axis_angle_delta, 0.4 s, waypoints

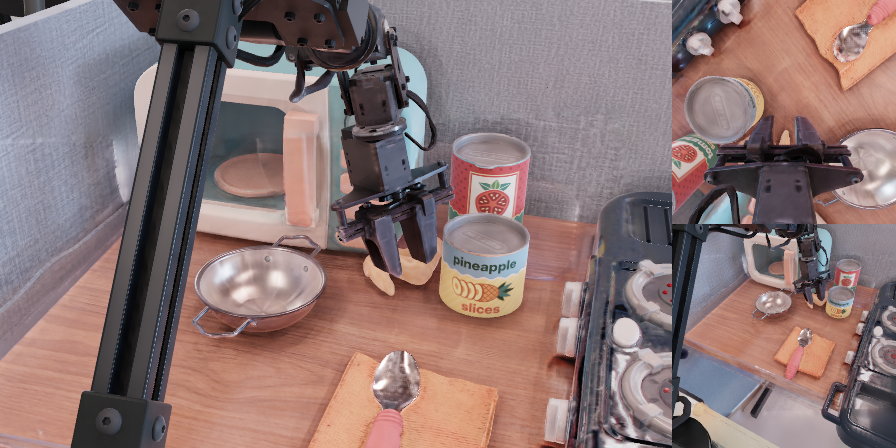R 420 -7 50, -9 -25 -96, -76 64 -9, 24. Camera -172 -142 413, 83 26 -49, 30 -95 0

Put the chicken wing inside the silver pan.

position: 0.2 0.9 -0.7; rotation: 0.06 -0.11 0.99 1.1; gripper: 2.4
